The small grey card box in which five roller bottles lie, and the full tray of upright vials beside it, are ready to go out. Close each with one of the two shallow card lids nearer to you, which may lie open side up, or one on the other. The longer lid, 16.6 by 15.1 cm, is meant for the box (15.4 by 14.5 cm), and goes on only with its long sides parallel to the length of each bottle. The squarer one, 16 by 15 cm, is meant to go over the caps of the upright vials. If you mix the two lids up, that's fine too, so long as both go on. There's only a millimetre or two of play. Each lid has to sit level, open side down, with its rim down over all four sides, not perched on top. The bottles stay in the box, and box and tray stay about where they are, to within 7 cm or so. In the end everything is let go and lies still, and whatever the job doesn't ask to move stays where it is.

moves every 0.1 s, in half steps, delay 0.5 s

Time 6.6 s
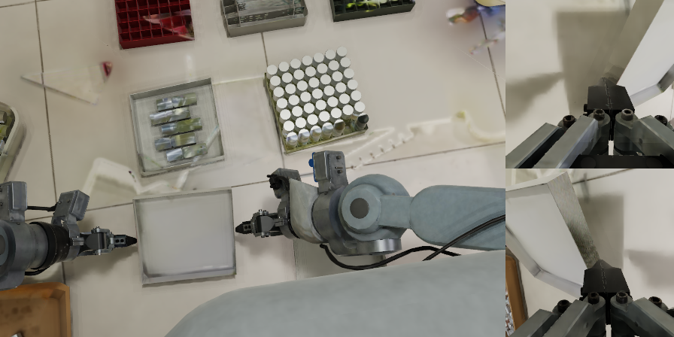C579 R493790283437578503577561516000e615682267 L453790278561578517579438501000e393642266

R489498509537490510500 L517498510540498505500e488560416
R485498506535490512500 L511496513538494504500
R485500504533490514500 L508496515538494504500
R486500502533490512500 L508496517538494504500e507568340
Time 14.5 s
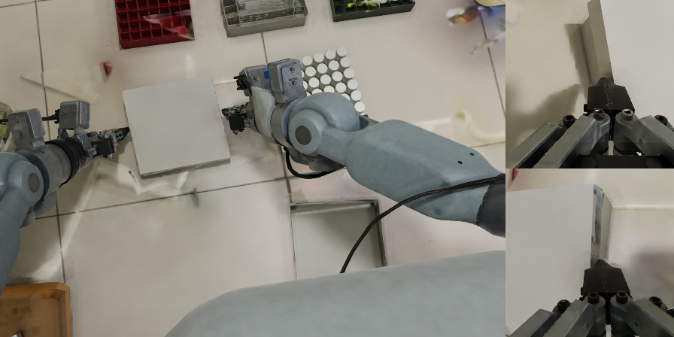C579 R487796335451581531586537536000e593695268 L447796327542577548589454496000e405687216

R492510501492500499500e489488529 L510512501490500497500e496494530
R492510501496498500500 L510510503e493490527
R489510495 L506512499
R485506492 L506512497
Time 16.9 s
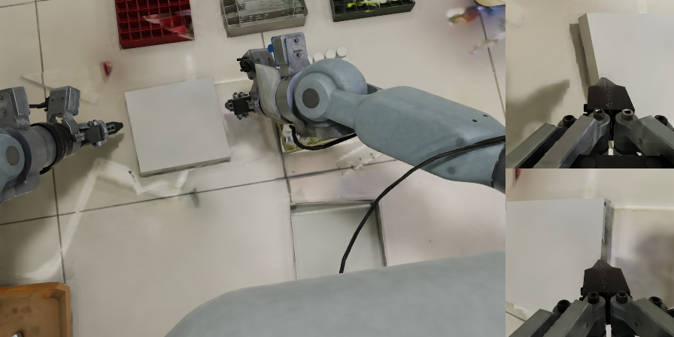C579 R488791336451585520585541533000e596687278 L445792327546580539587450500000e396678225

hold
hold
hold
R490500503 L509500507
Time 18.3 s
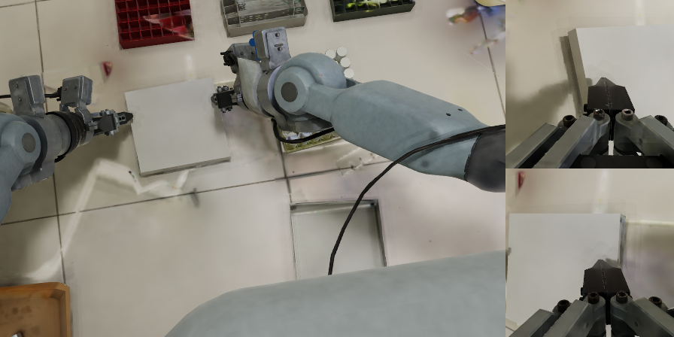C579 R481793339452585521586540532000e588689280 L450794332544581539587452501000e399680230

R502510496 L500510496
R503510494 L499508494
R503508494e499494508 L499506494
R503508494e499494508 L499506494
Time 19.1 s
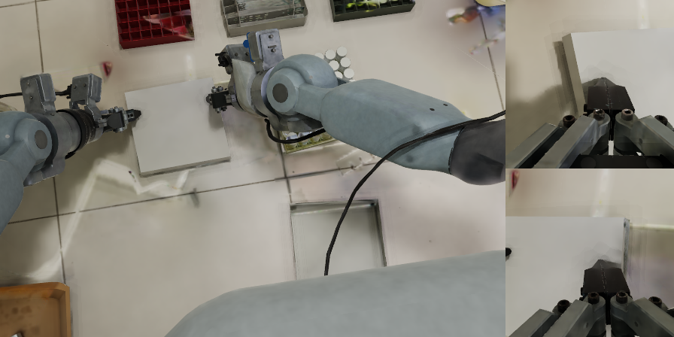C579 R479797341452585521585541532000e584688283 L451798334545580540587451501000e401681235

R505508495 L499506494
R505508495 L499506494
R505508495 L499506494
R505508495 L499506494
R505508495 L499506494
R505508495 L499506494
R505496495 L499494494
R505484495 L499482494
R516476486496500500500 L510476487496502498500
R518472480492502501500 L524472485495502495500
R547466461486502502500 L546464465487504494500
R565458443479502504500 L562456449481506492500e478474501
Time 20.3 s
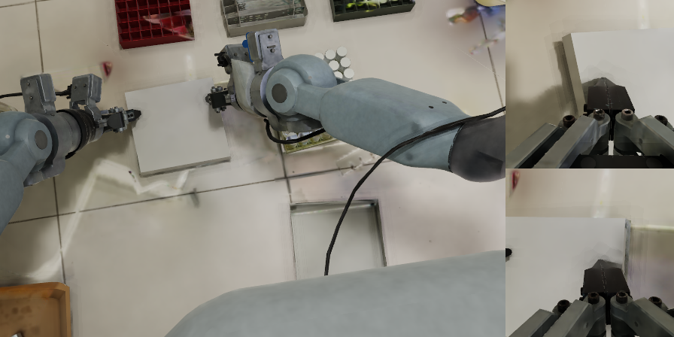C579 R479797341452585521586540533000e584687284 L451798334544580540587451501000e400680235

R591460428473502503500e600458486 L584456437477506489500e481474508
R596462417469502506500e603448484 L589464426473508489500
R609476412469504504500 L600474419473510487500
R612486409467504504500 L598484421471508489500
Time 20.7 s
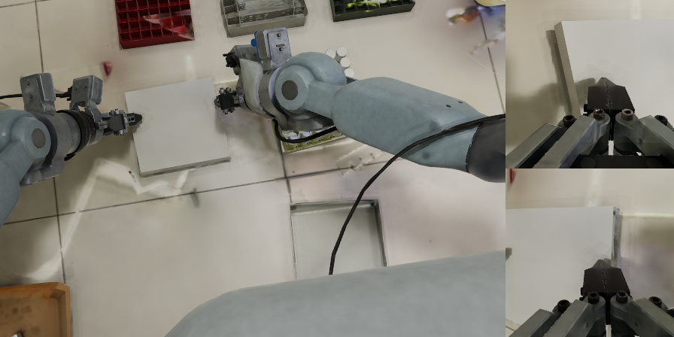C579 R485793337453586518586541530000e591685283 L453794330545582535587451503000e398679234

R608498404467504506500 L603496416469508488500e512500538
R611504412467508506500e565448478 L598502421471508489500e512494554
R614514409467508504500e554450484 L592512422471508492500
R617524411467506504500 L590520422471508492500
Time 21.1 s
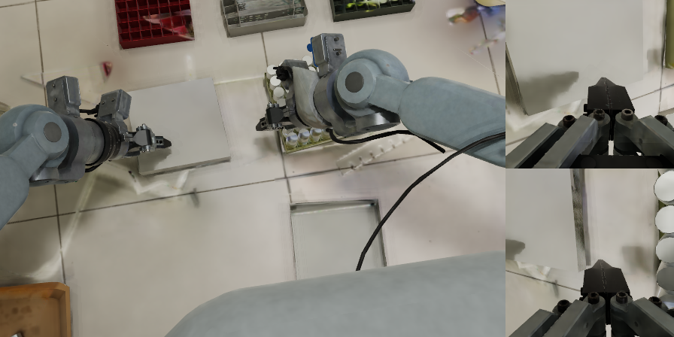C579 R505787323451587502586547518000e609678279 L468788316552584518584446509000e396675235

R615530413467508504500 L590526422471506491500
R617536417470510502500 L579532427472506495500
R605536428474508501500 L566534437476506495500e547508560
R596536439478506499500e476476552 L559530447478504495500e547504558
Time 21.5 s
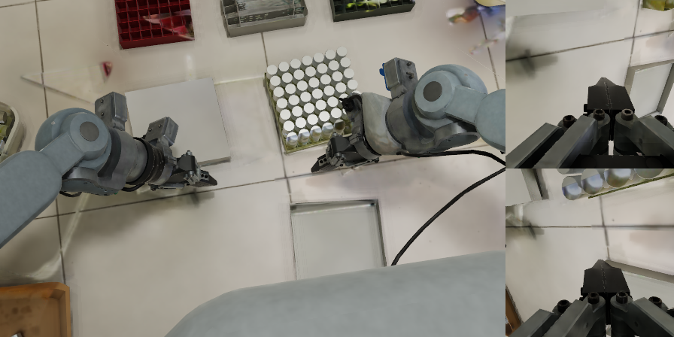C579 R528786304447583483584554503000e624669273 L488788298559581496580443518000e399676241

R565524461484504500500e475488543 L532526468486502500500
R547518477490500499500 L522518481492502499500
R521508492 L511506495
R508504499
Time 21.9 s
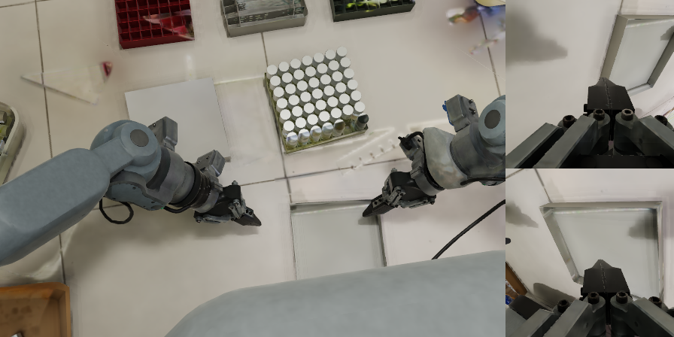C579 R549792286442575469581557486000e629660275 L507793282563574477577443527000e407679251

L502496504
L504496504
L504496504
L502498502
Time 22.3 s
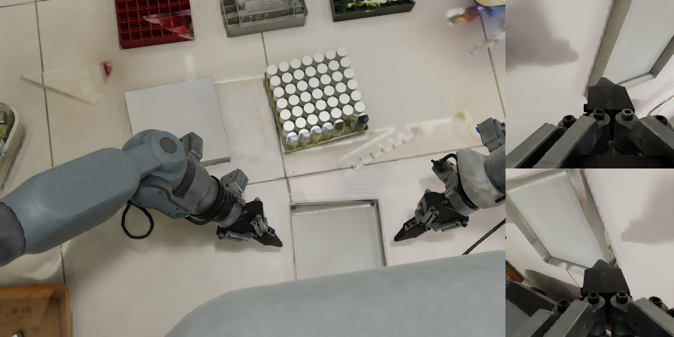C579 R560796278441571462580555478000e625658282 L514797275564571469577444531000e414681258

hold
hold
hold
hold
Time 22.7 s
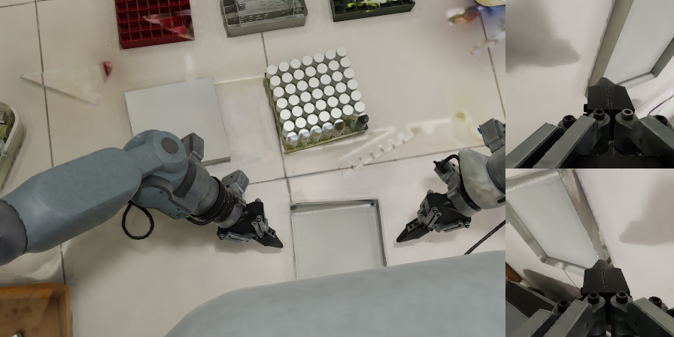C579 R561796278441571462581555478000e625658282 L514797275564571469577444531000e414681259

R496510502 L504510500
R492522501 L508522499
R490530499 L510530499
R492532501e465520524 L508534497e527502523
R490524503e464510528 L508526497e525496527
R494516499 L508518501
R492508499 L512508503
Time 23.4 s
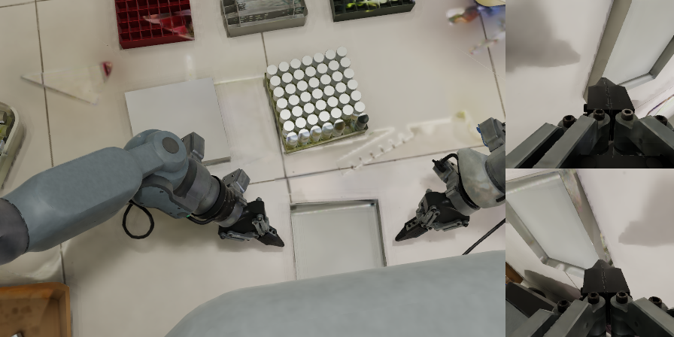C579 R560797279441571462580555478000e624659283 L515798275564570470576444532000e415681260

R488504499 L514502502
R488500497e484494520 L512502499e511488525
R484498496e479492526 L516500500e513484530
R484494496 L514496500502500500500
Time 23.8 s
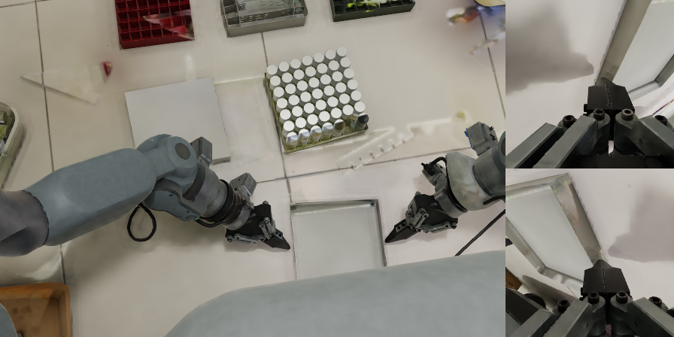C579 R557802279440571462580555478000e618662286 L517803275564570469576444532000e420682263

R484492498502500502500 L514490502
R484484502506500503500 L512480503506500499500
R483474506510500503500e509470513 L513472508510500497500e484472518
R485466508514500504500e514458514 L513462508512500497500e478464519
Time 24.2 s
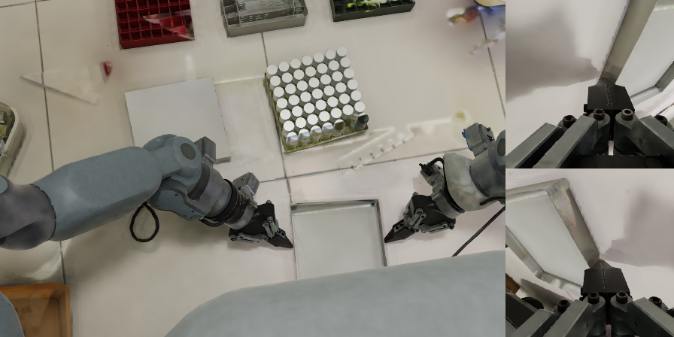C579 R557803279442572462581554478000e616662288 L518804275564571469577445532000e422681266

R483460506514500504500 L511456507514500498500
R484464502512500503500 L514462504512500497500
R484472498507500505500 L514470500508502497500
R484482496 L514480498
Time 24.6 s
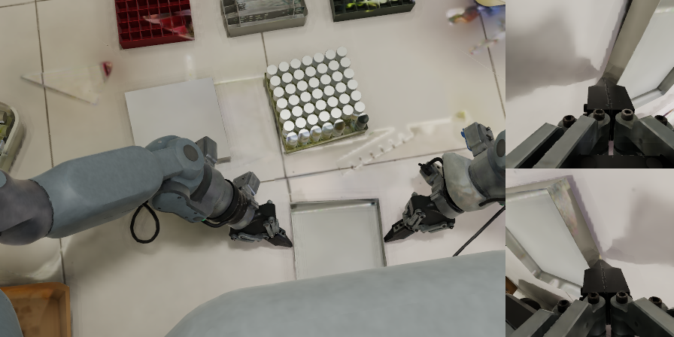C579 R557802279442574465581555480000e616659290 L518804276562573472578445530000e421679268

R484490498 L514488500
R484494500 L514492500
R486494500 L514492500
R486494500 L514492502
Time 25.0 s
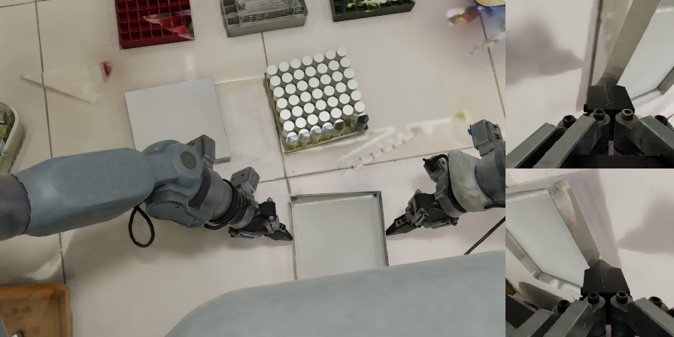C579 R557797281442576472581556486000e620652291 L518798278562576479578443525000e416673269

R486494500 L514492502
R486494500 L512492499
R486494500 L512492499
R488494501 L512492501
R488496501 L514492502
R488496503 L514492502
R488496503 L514492502
R488496501 L514492502
R488496501 L514492502
R488496503 L514492502
R488496503 L514492502
R483488510512500503500 L509484509510500497500
R480482518522500505500 L506478517521500496500
R473470525536502506500 L499466526537500494500
R466464534549502508500 L494458536551502496500
R462458534553502510500 L492454531555502496500
R466460532553502508500e535498458 L494454530553504494500
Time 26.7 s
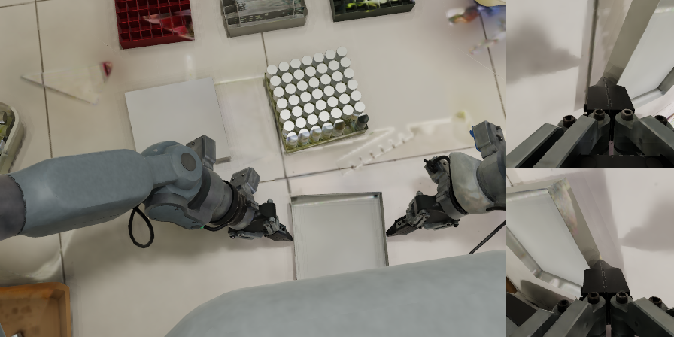C579 R556796281441577474581557487000e622650290 L517797278562576481578442523000e414672269

R469466526551500508500e527512461 L495462522549504494500e467502456
R469472523547500508500 L496470520547504495500e475512455
R474484519544500505500 L500482514545502497500
R476492517542500505500 L502488514543502497500
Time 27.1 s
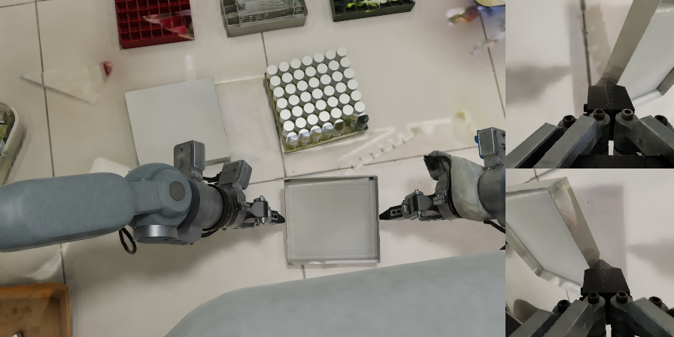C579 R552791289439579498579561505000e628647286 L514792287562579505579438504000e406668264

R475498511540498505500 L501496506539504497500
R474498513540496505500e494556465 L501498508539504497500
R476500513540496505500e497558455 L503500506536504498500
R484500516538500504500 L509500505536506498500e514540465
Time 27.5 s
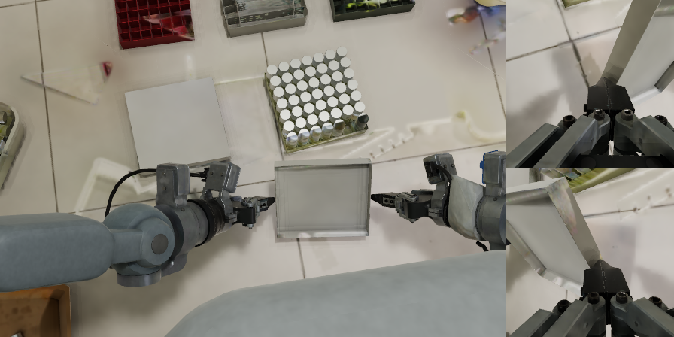C579 R548785296436572528577558528000e632649279 L510786295563571533578441478000e400668257

R482502514536498504500 L507500505534506498500e515542457
R480500514536498504500 L505498507532502498500
R486500512534500504500 L511496505532504498500
R490502513530502504500 L516498504530506498500e525544457
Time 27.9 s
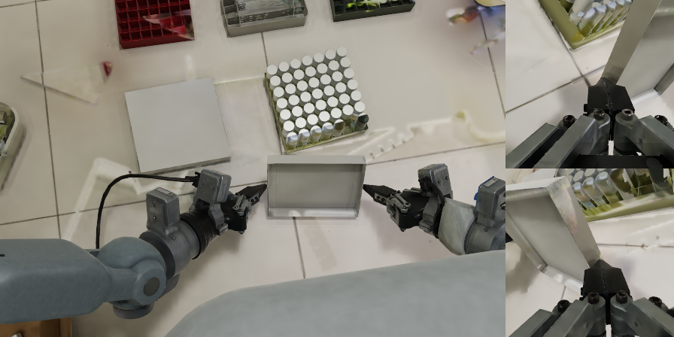C579 R545784300434559547575549544000e631658274 L506785300563557553578450461000e401672252

R491502505528502503500 L514500500529506497500e522544446
R490500503526500501500e462558377 L512500497525502497500
R494504499520500500500 L517500492520504498500
R498504498516502502500 L521498492516504498500e522536434
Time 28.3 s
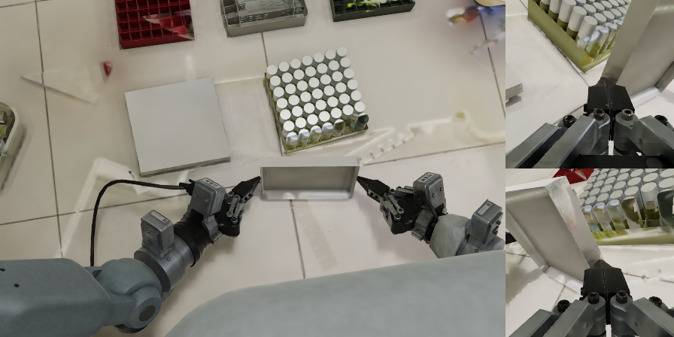C579 R543784304432543560574536557000e632670256 L504785304563542565577463449000e403679246

R495504493510500501500e461530435 L519498492510502497500
R495504489506500501500 L519500490506502497500
R493510487 L520502486
R492516483 L516510484
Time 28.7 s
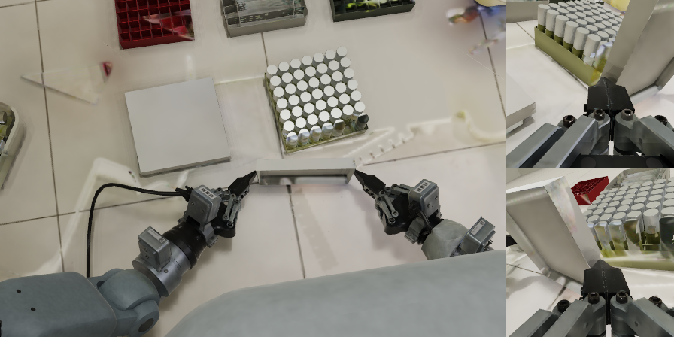C579 R541784306432529567573525563000e627681233 L503785306564529571577474441000e408686238

R491518471498496500500 L517512472498502500500
R492516463496496500500 L518510464
R492514449490496501500e491496455 L520508450490504497500e498504447
R489512440484496500500e497490443 L517508442484504498500e489498438
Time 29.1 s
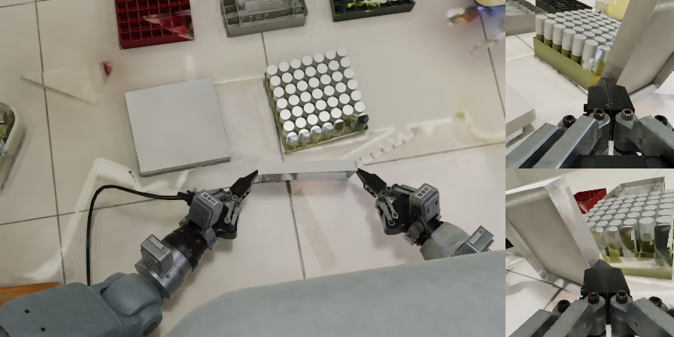C579 R542784307433524570574520564000e621687222 L503785306564524573577479439000e410690230

R489516438476498499500 L515510439476502497500
R488516444472498501500 L517510444472502497500
R490518450466498500500 L520512452466504496500
R490522452460498499500e522474484 L520516452460504495500e481484478
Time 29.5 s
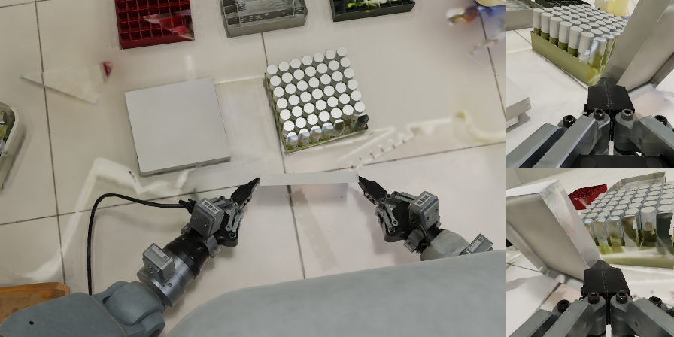C579 R542786304433525570574521564000e619688218 L504787303564524573577478440000e411692225

R489524456456496501500e521476492 L519518460456502495500e482486482
R488522462451496502500 L516516468452500494500
R489524471448498500500 L519518472448502494500
R486526478446498500500 L516520484448502496500
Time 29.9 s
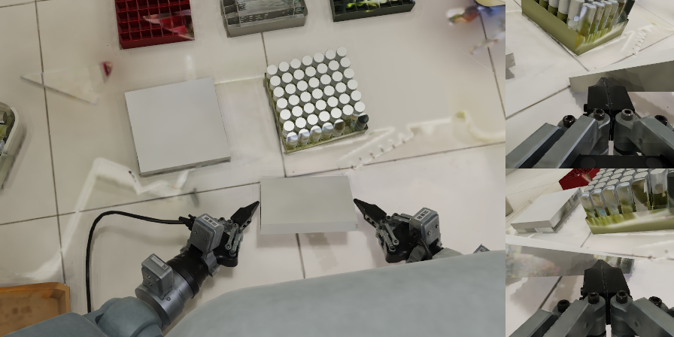C579 R543790294433537564574532559000e621684211 L504792293564537567577467445000e408690218

R487524488456498501500 L515516494456502495500
R489522495464498502500 L516514498464502494500
R491518491476498501500 L518510500478502495500
R491512491488498501500 L518504502488502497500
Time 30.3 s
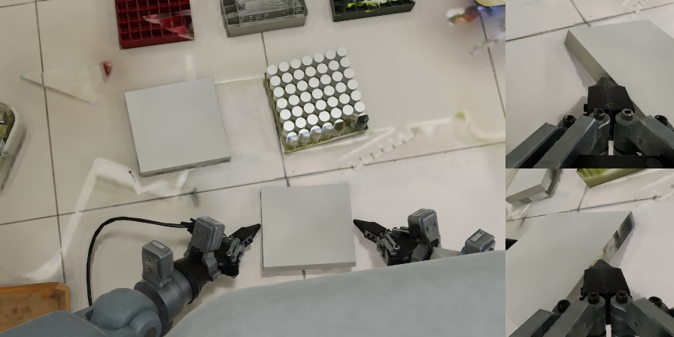C579 R543797286434558547575550544000e626680211 L504799284565558550576449460000e404686216

R490496485492498501500 L519486496494502497500e503504494
R490480485 L517472496e495498487
R491450495 L520442502500500496500
R489430507500496500500 L519424508500498498500
